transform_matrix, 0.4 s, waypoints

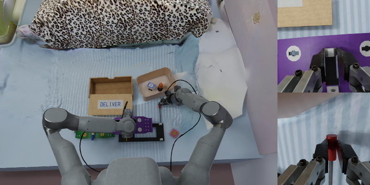R 561 -190 28, 10 42 -90, -2 -91 -42, 17. L 411 37 149, 34 -1 -94, 0 -100 1, 18. Camera 55 -22 1418, 40 -1 -91, -3 -100 -1
right matrix: 0.995 -0.022 0.095 0.561 -0.060 -0.906 0.420 -0.190 0.077 -0.423 -0.903 0.028; gripper: 0.017
left matrix: 0.939 0.003 0.344 0.411 0.007 -1.000 -0.012 0.037 0.344 0.014 -0.939 0.149; gripper: 0.018

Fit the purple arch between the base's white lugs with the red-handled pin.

right matrix: 0.995 -0.023 0.096 0.561 -0.061 -0.906 0.420 -0.190 0.077 -0.424 -0.903 0.029; gripper: 0.000
left matrix: 0.939 -0.011 0.343 0.362 0.002 -0.999 -0.037 -0.024 0.343 0.036 -0.939 0.110; gripper: 0.000
